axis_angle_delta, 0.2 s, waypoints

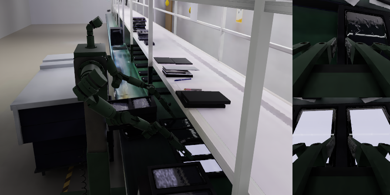R 620 -116 40, 68 3 -73, 1 -100 -3, 37. L 658 536 42, 59 -10 -80, 0 -99 13, 24. Camera 78 -1768 1087, 13 93 -34, 99 -14 0

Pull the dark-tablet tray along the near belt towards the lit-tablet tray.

right position: -0.2 0.0 0.1; rotation: 0.78 0.51 -0.35 0.4; gripper: 3.7
left position: 0.0 -0.1 0.1; rotation: -0.30 -0.81 0.50 0.1; gripper: 2.8
